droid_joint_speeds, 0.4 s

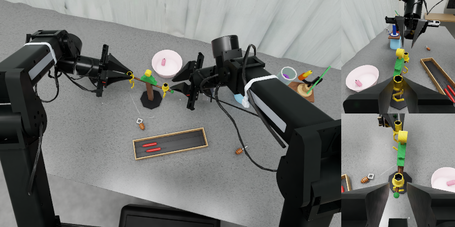R joints 19 127 96 -29 -43 126, 451 27 168, 10 77 -64, 99 -11 1, 25. L joints 9 141 110 -68 71 -78, 466 167 170, 10 -94 -34, -99 -10 0, 15. Camera 133 12 743, 36 2 -93, 11 -99 2

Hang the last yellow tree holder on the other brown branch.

[0.00, 0.00, 0.00, 0.00, 0.00, 0.00, 0.69, -0.02, 0.16, 0.25, -0.05, 0.00, -0.04, 1.00]
